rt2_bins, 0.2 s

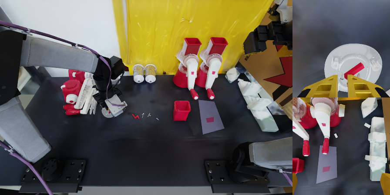R 276 -360 298, 43 -1 -90, -3 -100 0, 93. L 260 157 25, 0 0 -100, -64 77 0, 7. Camera -88 1 526, 63 -1 -78, 0 -100 1

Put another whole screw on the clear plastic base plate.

0 128 128 128 128 128 128 0 127 128 128 128 128 128 208
